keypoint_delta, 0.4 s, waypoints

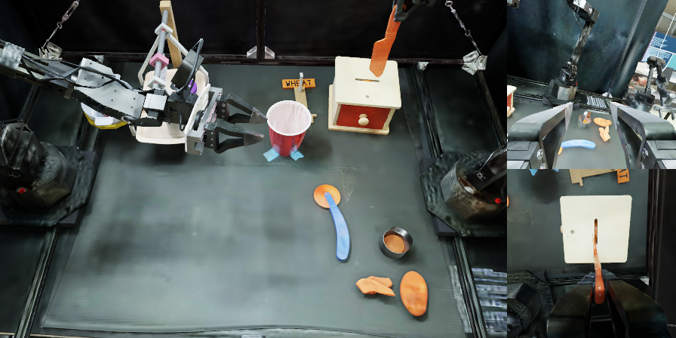R 286 514 674, -18 98 3, 11 -1 99, 5. L 10 530 406, 98 0 -18, -17 -29 -94, 46. Camera 812, 0 85 52, 100 0 0

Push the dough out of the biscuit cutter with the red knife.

R500508506503499502502500492 L500500500501501504499498496
